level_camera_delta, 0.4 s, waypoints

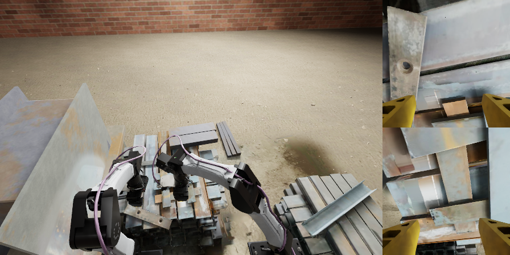R -47 777 357, 1 100 -2, -1 2 100, 59. L -236 795 342, 2 100 -3, 5 3 100, 64. Camera 858, -1 71 70, 100 1 0

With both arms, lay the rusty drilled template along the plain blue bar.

R443508402501531499507 L448501454504530500501
